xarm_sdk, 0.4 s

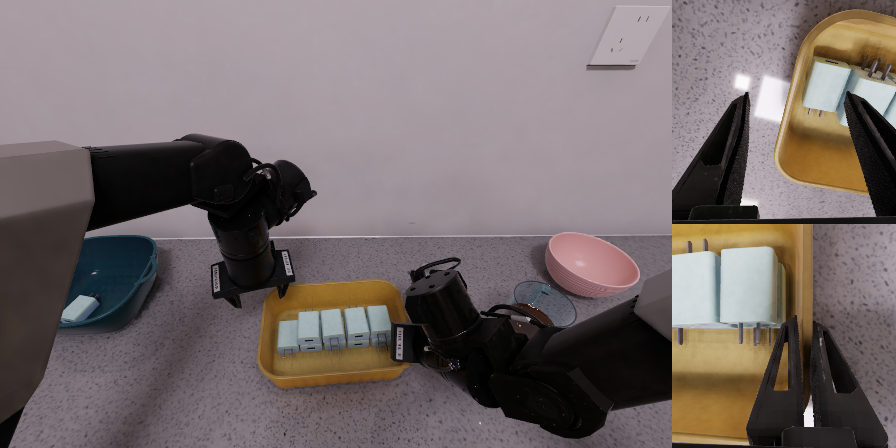R 372 -88 61, 66 15 -73, 5 -99 -16, 7. L 404 144 111, 18 7 -98, 30 -96 -1, 60. Camera 120 31 489, 77 -1 -64, -1 -100 0
right.set_servo_cartesian([372.2, -87.7, 60.6, -167.7, -41.4, -5.2])
right.set_gripper_position(62)
left.set_servo_cartesian([403.9, 144.1, 110.9, -179.4, -11.3, 17.1])
left.set_gripper_position(535)

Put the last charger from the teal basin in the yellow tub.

right.set_servo_cartesian([372.1, -87.7, 60.6, -167.6, -41.5, -5.2])
right.set_gripper_position(6)
left.set_servo_cartesian([411.9, 212.5, 116.5, -179.6, -11.0, 27.2])
left.set_gripper_position(537)
